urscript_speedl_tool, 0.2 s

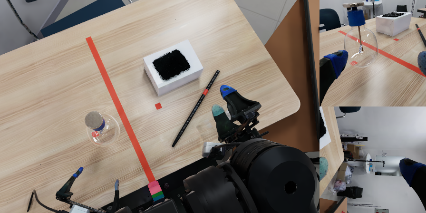R 133 606 209, -48 8 87, -1 -100 9, 94. L -160 770 49, 32 -8 94, 95 7 -31, 94. Camera 872, 0 95 30, 100 0 0

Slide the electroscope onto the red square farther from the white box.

speedl(in_tool([0.000, 0.000, 0.000, 0.00, 0.00, 0.00]), a=5) # right
rq_move(0) # right
speedl(in_tool([0.010, -0.015, 0.040, 0.19, -0.15, -0.04]), a=5) # left
rq_move(0) # left
